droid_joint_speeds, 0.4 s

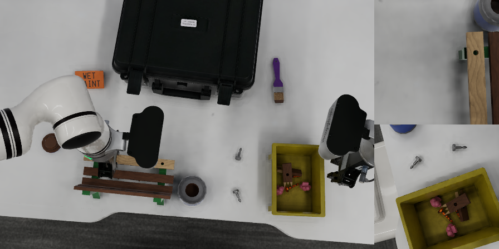R joints 39 80 -134 -66 -98 -69 128, 310 -259 101, -9 14 -99, 97 -22 -12, 25. L joints -54 -93 150 78 -63 -67 29, 292 160 69, 1 0 -100, -100 0 -1, 17. Camera 156 3 975, 23 2 -97, 10 -99 0

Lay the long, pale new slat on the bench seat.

[0.00, 0.00, 0.00, 0.00, 0.00, 0.00, 0.00, 0.60, 0.01, -0.03, 0.00, -0.05, 0.01, 0.01, 0.03, 1.00]
